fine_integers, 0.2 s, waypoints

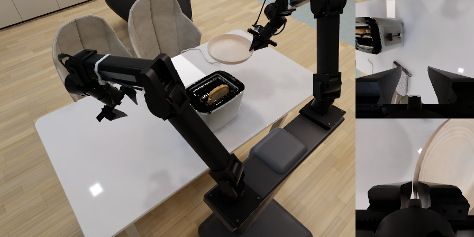R 415 -388 200, 32 34 -88, 60 65 47, 8. L 404 317 295, -5 -49 -87, 4 87 -50, 50. Camera -118 551 911, 48 -41 -77, -65 -76 -1
41511,-38834,19954,10515,26853,6678,820,40379,31663,29514,-816,-29986,7970,4992

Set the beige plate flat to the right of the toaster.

41297,-39069,15896,10748,26781,6801,0,40383,31669,29513,-810,-29983,7945,5011
